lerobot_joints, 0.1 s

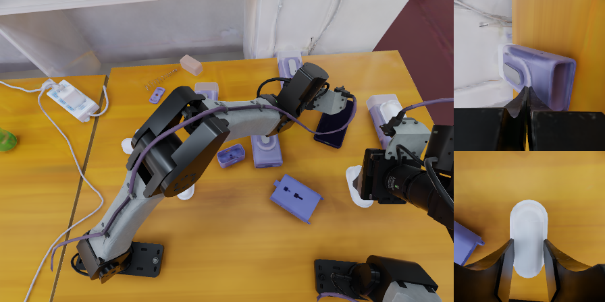R joints -4 49 32 -40 -6 -7, 201 -276 88, 55 6 -84, 8 -100 -2, 34. L joints -47 142 102 13 -16 63, 501 -146 55, 79 -43 -44, -52 -8 -85, 0. Camera 54 -1 569, 39 8 -92, 8 -100 -5
{"right_j1.pos": -4.3, "right_j2.pos": 48.8, "right_j3.pos": 32.1, "right_j4.pos": -40.4, "right_j5.pos": -5.6, "right_j6.pos": -6.7, "right_grip.pos": 39, "left_j1.pos": -46.7, "left_j2.pos": 142.2, "left_j3.pos": 101.8, "left_j4.pos": 13.2, "left_j5.pos": -16.1, "left_j6.pos": 62.9, "left_grip.pos": 0}

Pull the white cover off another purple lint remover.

{"right_j1.pos": -3.2, "right_j2.pos": 44.6, "right_j3.pos": 21.9, "right_j4.pos": -29.9, "right_j5.pos": -5.2, "right_j6.pos": -6.7, "right_grip.pos": 21, "left_j1.pos": -46.8, "left_j2.pos": 141.6, "left_j3.pos": 101.7, "left_j4.pos": 14.2, "left_j5.pos": -16.3, "left_j6.pos": 63.1, "left_grip.pos": 0}
